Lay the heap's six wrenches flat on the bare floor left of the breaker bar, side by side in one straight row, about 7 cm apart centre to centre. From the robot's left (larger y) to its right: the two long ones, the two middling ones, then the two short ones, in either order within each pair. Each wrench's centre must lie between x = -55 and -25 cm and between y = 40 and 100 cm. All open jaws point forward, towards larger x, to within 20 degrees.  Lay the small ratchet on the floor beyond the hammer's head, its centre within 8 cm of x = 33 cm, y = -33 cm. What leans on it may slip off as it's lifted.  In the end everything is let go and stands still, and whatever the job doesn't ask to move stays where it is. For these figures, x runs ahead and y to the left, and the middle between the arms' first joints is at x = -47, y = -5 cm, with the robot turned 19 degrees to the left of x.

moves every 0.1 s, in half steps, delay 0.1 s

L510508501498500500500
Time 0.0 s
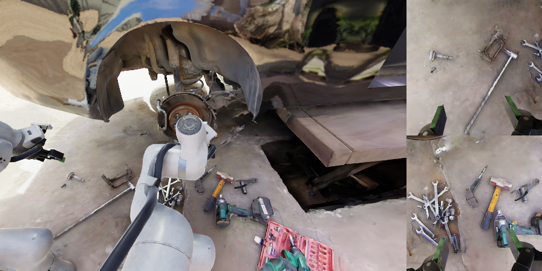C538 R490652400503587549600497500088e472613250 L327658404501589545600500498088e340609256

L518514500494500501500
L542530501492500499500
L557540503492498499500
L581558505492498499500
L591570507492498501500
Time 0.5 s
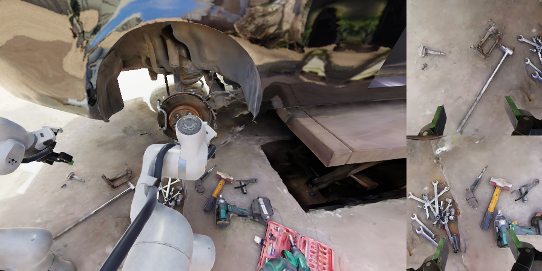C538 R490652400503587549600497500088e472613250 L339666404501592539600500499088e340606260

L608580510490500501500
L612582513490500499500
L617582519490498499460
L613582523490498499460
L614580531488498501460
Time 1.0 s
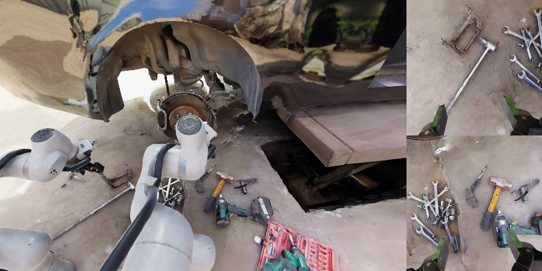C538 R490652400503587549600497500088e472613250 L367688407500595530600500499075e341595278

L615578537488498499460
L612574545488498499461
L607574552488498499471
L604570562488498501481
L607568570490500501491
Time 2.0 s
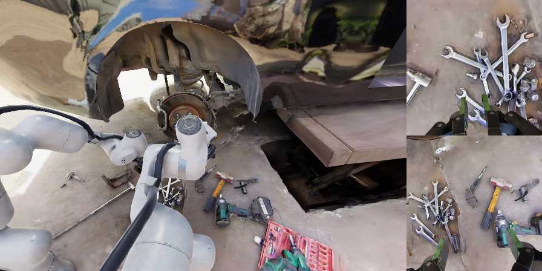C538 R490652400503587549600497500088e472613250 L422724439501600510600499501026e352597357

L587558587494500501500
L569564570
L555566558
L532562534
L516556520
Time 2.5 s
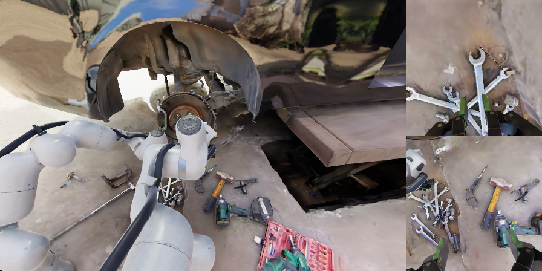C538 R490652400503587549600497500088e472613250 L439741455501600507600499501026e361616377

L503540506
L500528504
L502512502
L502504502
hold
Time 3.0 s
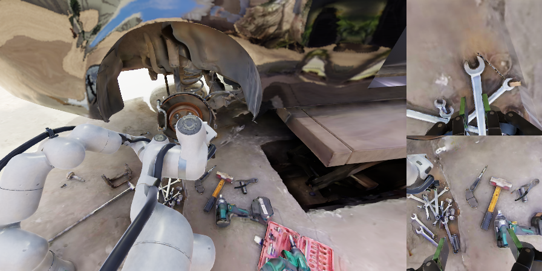C538 R490652400503587549600497500088e472613250 L439747455500600507600499501026e364622381

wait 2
L502506504
L504512504
L506514503
L506512503500502500500
L504512504
L504512504
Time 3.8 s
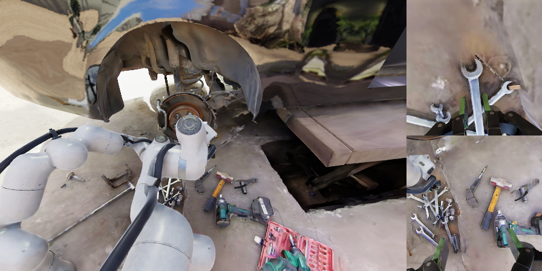C538 R490652400503587549600497500088e472613250 L440750456500600507600500501026e365624381

L502514502
L502514504
L500514502
L500512502
L500510502
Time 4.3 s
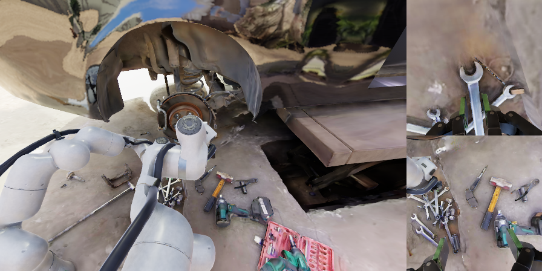C538 R490652400503587549600497500088e472613250 L440753456500600507600500500026e366626382

L502510502
L502512502
L502512500
L500512502
L500512502
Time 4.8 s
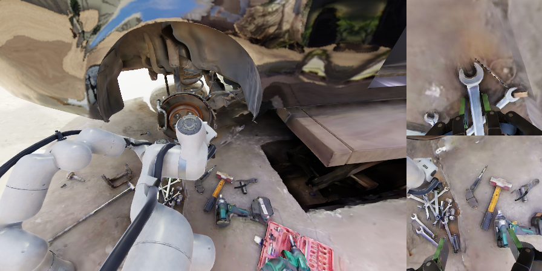C538 R490652400503587549600497500088e472613250 L440755456500600507600500500026e366627383

L500512502
L500500500
hold
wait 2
L500500500500500500474
L500498500500500500474
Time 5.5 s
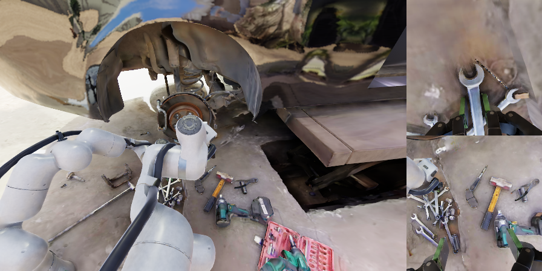C538 R490652400503587549600497500088e472613250 L440756456500600507600500500024e366628383

L500498500500500500477
L498500498500500500484
L498500498500500500484
L498500498500500500484
hold
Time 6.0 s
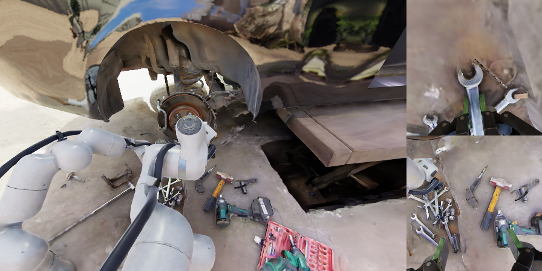C538 R490652400503587549600497500088e472613250 L440756456500600507600500500017e366626382

hold
L498488498
L500476498
L500446498
L497428494
L473412479
L449410464
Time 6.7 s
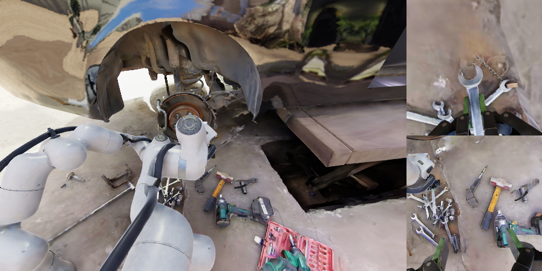C538 R490652400503587549600497500088e472613250 L439742455500600508600500501017e363618377

L413438442
L391464432
L380490423
L383488427500504498490
L385484427500506498490
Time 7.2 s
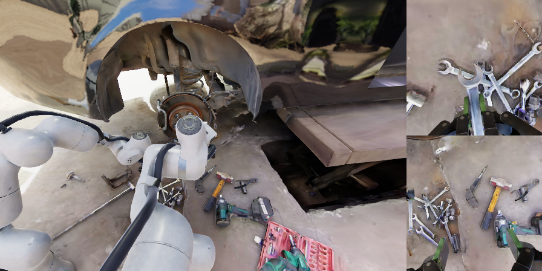C538 R490652400503587549600497500088e472613250 L411733439499600507600501500016e351599360

L387484427500506498490
L381486431500508498490
L381486433502508498490
L380486442502508498490
L377488448502510498490
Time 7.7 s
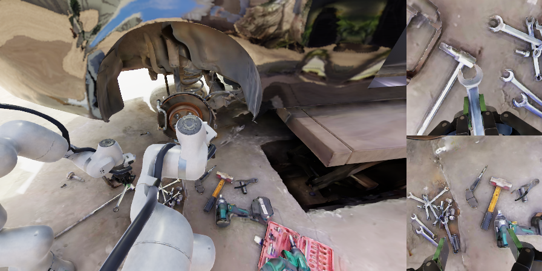C538 R490652400503587549600497500088e472613250 L379730421500600507600500494016e346587338

L374488458500510498490
L371490467502510498490
L368492477502510500490
L367494483502510500490
L366496493500510500490
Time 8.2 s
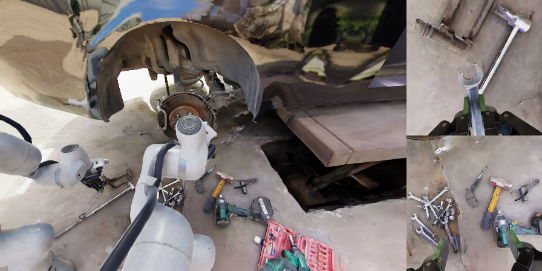C538 R490652400503587549600497500088e472613250 L344728413501600508599500486016e344584324

L365496500500510498490
L364496510500512500490
L363498518500512500490
L364500528500510500490
L365500532500510498490
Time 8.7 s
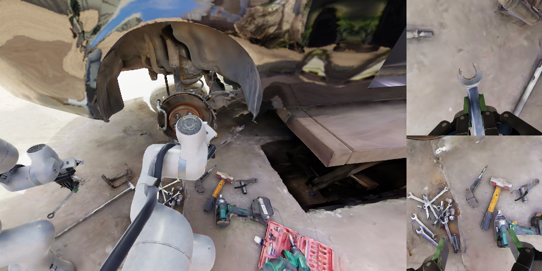C538 R490652400503587549600497500088e472613250 L308727414502600509597500477016e336585328

L367500534500510498490
L367500536500510498490
L367502536500510500490
L367502538500510500490
L367502536500508498490
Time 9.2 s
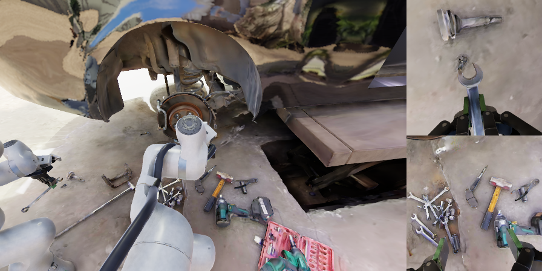C538 R490652400503587549600497500088e472613250 L273728422502600509595501469016e323590341

L365500536500506498490
L365500536500506498490
L369500537500506498490
L371502537
L373502537
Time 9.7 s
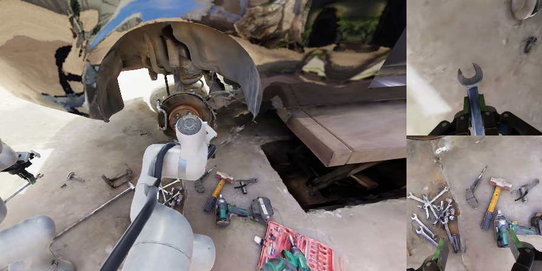C538 R490652400503587549600497500088e472613250 L237728429503600509594501466016e308600353

L395520532
L413534528
L452550518
L479552512
L499540508
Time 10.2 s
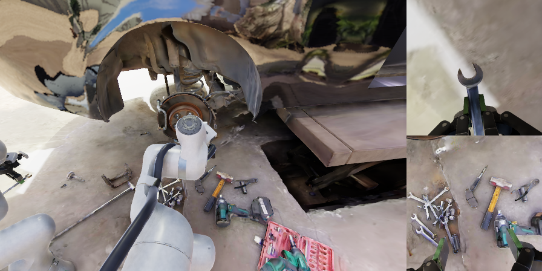C538 R490652400503587549600497500088e472613250 L219738434503600508594500466016e296612361

L497526506
L498510504
L501502506
L501498506
L501498506
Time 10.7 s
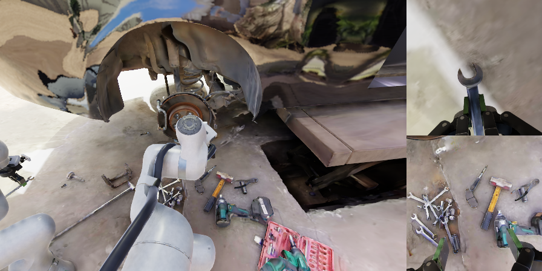C538 R490652400503587549600497500088e472613250 L219741434503600508594500466016e294615363

L500498504
L500500504
L500500504
L500500504
L501500506
L501500506
L500500504
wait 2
L500504502
L500508502
L498512502
L498512504
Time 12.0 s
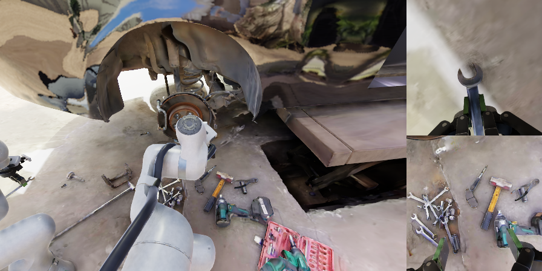C538 R490652400503587549600497500088e472613250 L219743434503600509594500465016e294616363

L498510504
L500510504
L500510502
L500510502
L498510502
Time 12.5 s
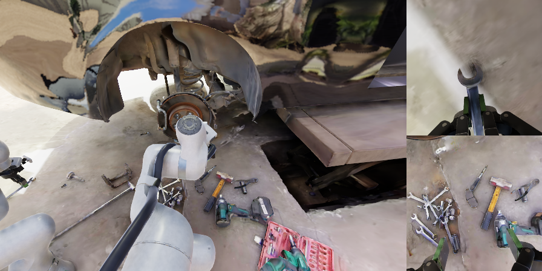C538 R490652400503587549600497500088e472613250 L219745434503600509594500465016e294617364

L500500500
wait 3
L500500500500500500516
L500498500500500500516
L500498500500500500516
L502498500500500500508
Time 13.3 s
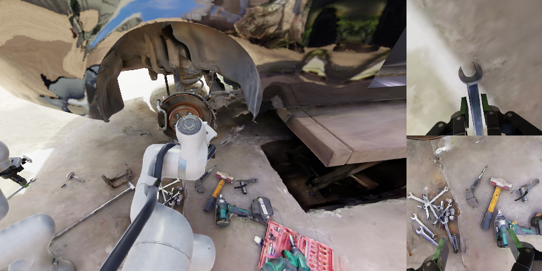C538 R490652400503587549600497500088e472613250 L219744434503600509594500465033e294616363

hold
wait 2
L500486500
L500474500
L508446497
L513430494
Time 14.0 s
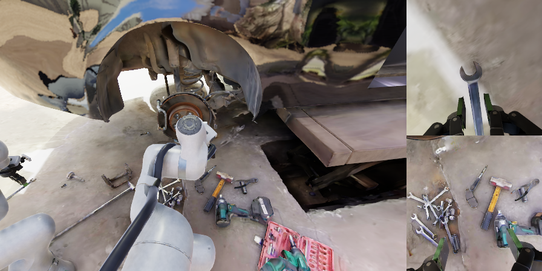C538 R490652400503587549600497500088e472613250 L219740434503599509594500465032e295614362

L557434485
L598452476
L633482468
L637494466
L639504464498494502500
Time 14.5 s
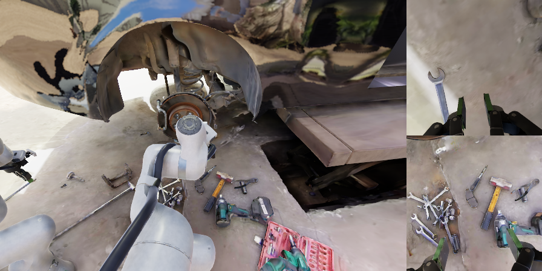C538 R490652400503587549600497500088e472613250 L244728429504600509594499465032e310599352

L639502468500488502500
L639498468500486502500
L639498466500486500500
L639498468500486502490
L637498470500484502490
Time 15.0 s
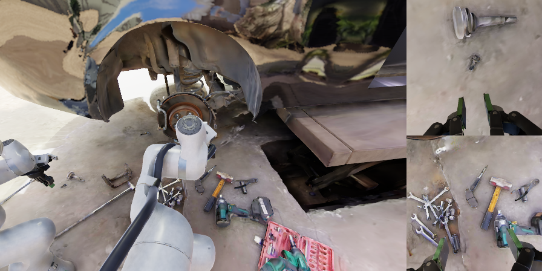C538 R490652400503587549600497500088e472613250 L281728421503600509597499476030e325588339

L639500468500482502493
L637500468498482500500
L640500472500482500500
L640498476500480502500
L640500478500480502500
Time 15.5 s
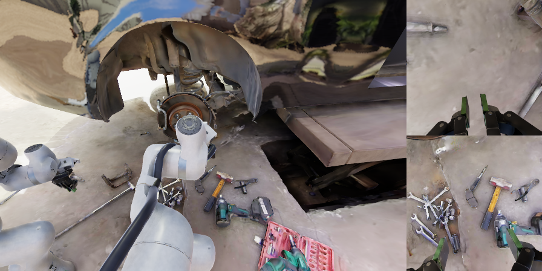C538 R490652400503587549600497500088e472613250 L318728413501600509600499493022e337584327

L641500482500480502500
L642502489500480500500
L644502491500480500500
L645504497500480500500
L643504503500480500500
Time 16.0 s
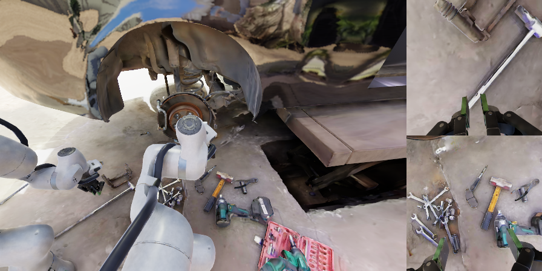C538 R490652400503587549600497500088e472613250 L356729410499600509599500511022e345584323

L644508511498480500500
L645508517498482500500
L642508526498482500500
L638508530498482500500
L639510534498484502500
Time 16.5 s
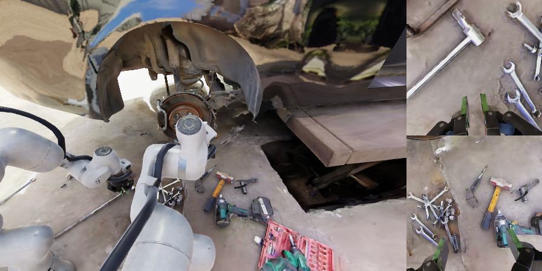C538 R490652400503587549600497500088e472613250 L393731414498600508596499528022e349587336

L641510536500486502500
L637512538500488502500
L629514539500488502500
L611526535500492502500
L596536529
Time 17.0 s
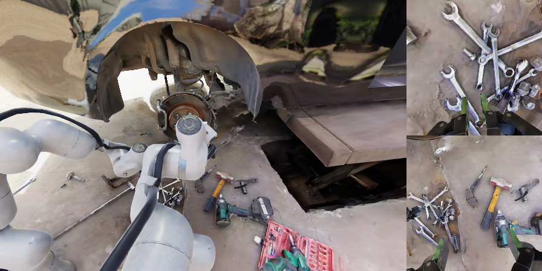C538 R490652400503587549600497500088e472613250 L428734421497600508593499537022e355597358

L557550520
L528558515
L505546509
L503530508
L501512506
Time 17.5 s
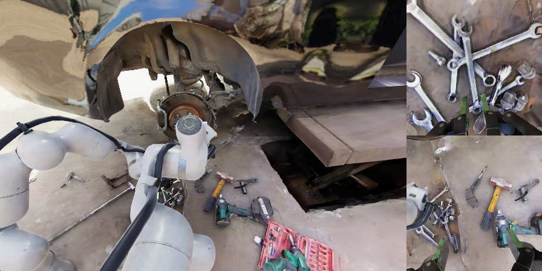C538 R490652400503587549600497500088e472613250 L436746424497600507593500537022e361606368

L500504504
hold
hold
hold
hold
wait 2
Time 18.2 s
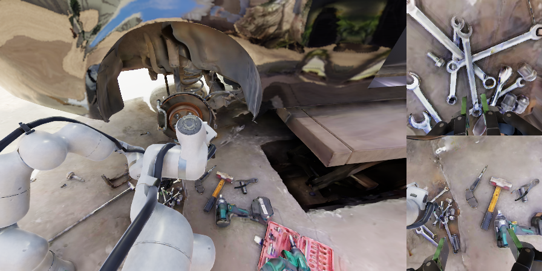C538 R490652400503587549600497500088e472613250 L436746424497600508593500537022e362607369

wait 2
L502508496
L501516494
L501528494
L502534498
L502532502500498500500
L502524502
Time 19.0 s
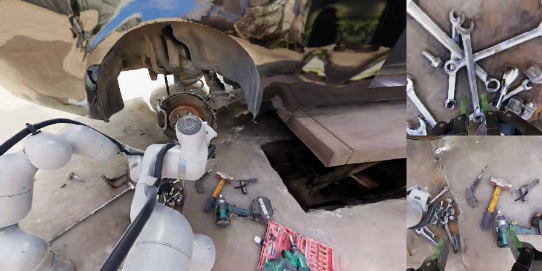C538 R490652400503587549600497500088e472613250 L436753423496600508593500538022e364610370

L500512502
L500508500
L500506500500500498478
L502502500500500498478
L500500500500500500481
